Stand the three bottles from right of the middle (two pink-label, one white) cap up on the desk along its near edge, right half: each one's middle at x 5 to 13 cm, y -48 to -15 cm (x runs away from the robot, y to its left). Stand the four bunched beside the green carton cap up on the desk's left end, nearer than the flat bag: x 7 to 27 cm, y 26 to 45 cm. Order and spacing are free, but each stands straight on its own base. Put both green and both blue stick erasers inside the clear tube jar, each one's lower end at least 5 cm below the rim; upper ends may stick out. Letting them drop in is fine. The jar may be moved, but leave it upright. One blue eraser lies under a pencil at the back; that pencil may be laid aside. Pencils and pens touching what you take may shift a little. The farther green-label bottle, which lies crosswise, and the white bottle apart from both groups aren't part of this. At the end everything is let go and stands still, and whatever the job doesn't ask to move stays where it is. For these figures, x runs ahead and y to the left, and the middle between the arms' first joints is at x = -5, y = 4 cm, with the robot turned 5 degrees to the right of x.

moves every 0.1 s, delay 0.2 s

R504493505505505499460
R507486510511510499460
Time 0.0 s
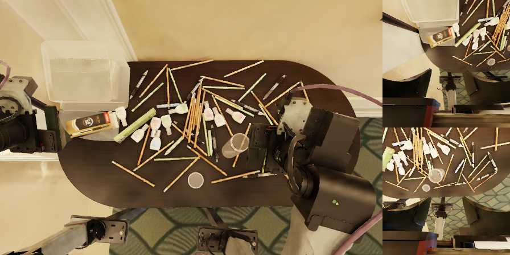C576 R549632269501589546600501496087 L413631280504588546600498494087

R515493513510517501462
R521502513508523502485
R527519511502526504491
R528531511498527505500
R531545513493527507500
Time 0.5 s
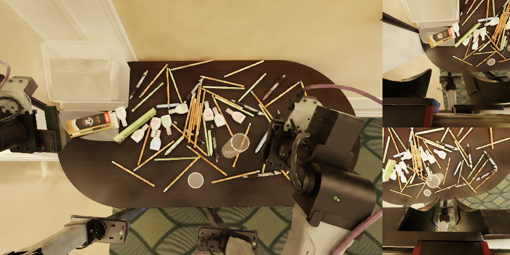C576 R552634272506587548598504482034 L413631280504588546600498494087

R534556516489527508500
R534568519486526509500
R532573520484524509500
R524571522483517509500
R519568525483511509500
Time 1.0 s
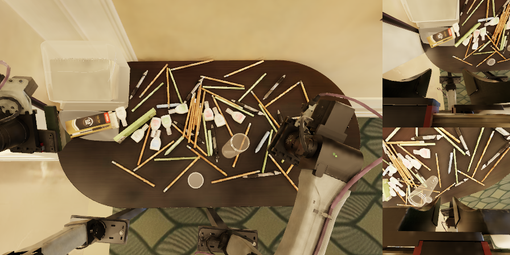C576 R564656275508595530587508451034 L413631280504588546600498494087

R509562525483504508500
R503553526485499506500
R500542521489498505500
R499537516490499504500
R496531509491499504500
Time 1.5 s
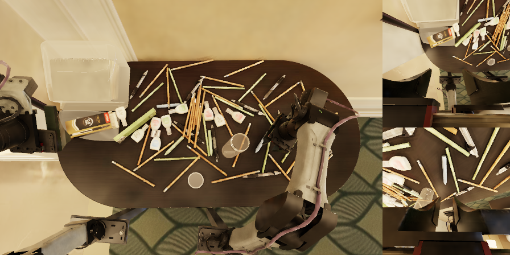C576 R569685283497600503581504442034 L413631280504588546600498494087

R496527506492499503500
R495519503493499502500
R496513503495499502500
R496506503497499501500
R496502502
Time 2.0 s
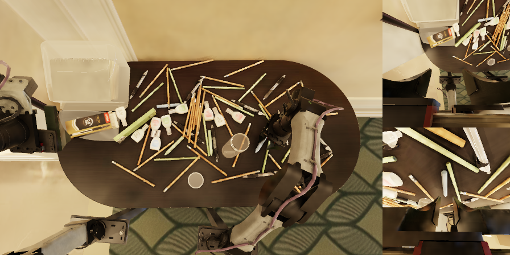C576 R570698285493599493581502442034 L413631280504588546600498494087

R496499501
R496499501
R496499501
R496499501
R496499500
R496500497497500501500
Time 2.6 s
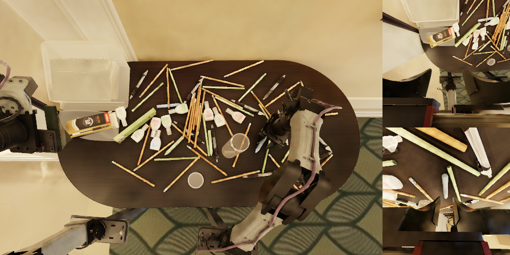C576 R570699286493599493582502442034 L413631280504588546600498494087

R497500495497501501500
R497499494497501501500
R498499495
R498499496
R499499497
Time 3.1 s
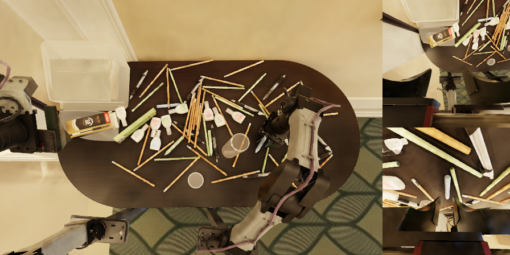C576 R569699287492599492582502443034 L413631280504588546600498494087

hold
hold
hold
hold
R500501498
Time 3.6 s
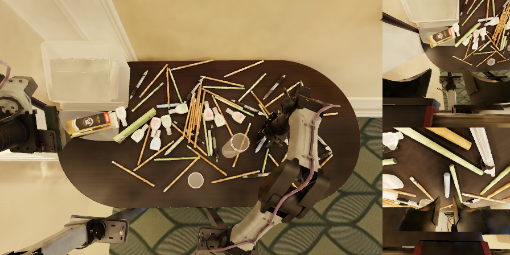C576 R568699286492599491582501442034 L413631280504588546600498494087

R498501496499499500500
R498505496498499501500
R498509496497499501500
R498511496496499501500
R499512496496499501500
R499510497497499501500
R500507498
R500506499499500501500
R500506500498499501500
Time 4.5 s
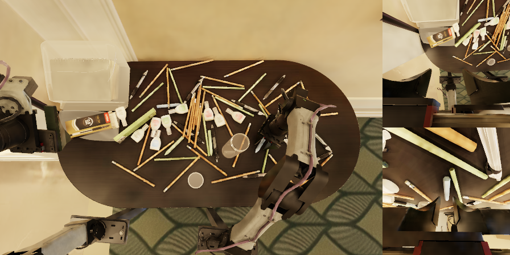C576 R568702285490599487582501442034 L413631280504588546600498494087

R500507500
R500507499
R500504498
R500503499
R500503499
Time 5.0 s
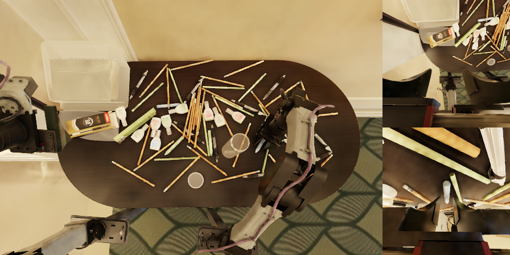C576 R568704285490598486582500442034 L413631280504588546600498494087

R500502499
R500502499
R500503499
R500502499
R500502499
R500502499
R500502499
R500502499
R500502499
R500502499
R500502499
R500502499
R500502499
R500502499
R500501499500500500467
R500499499500500500467
R499499501501501500484
R498499502501501501489
R498496505504501501489
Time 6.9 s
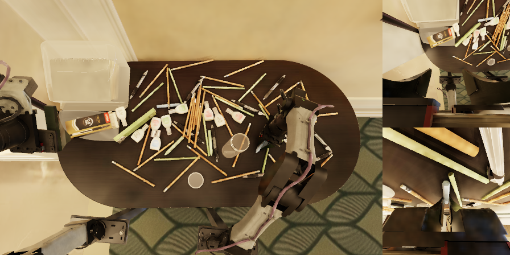C576 R568704285490598485582499443012 L413631280504588546600498494087

R498493509507500501489
R498481514514499501490
R499469519521498500490
R498448524535496501490
R499426530549495501490
R499402530560492498490
R501389530566490495490
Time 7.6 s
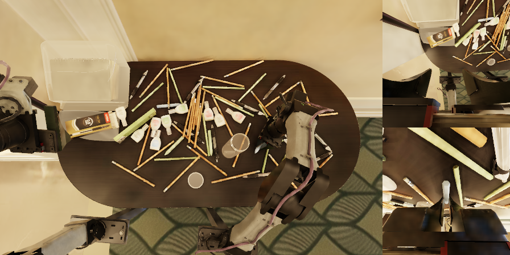C576 R566701284489599495584507446012 L413631280504588546600498494087

R498386527567486491490
R493387524565482488490
R486389520563478484490
R482386517563476481490
R472387512562473478490
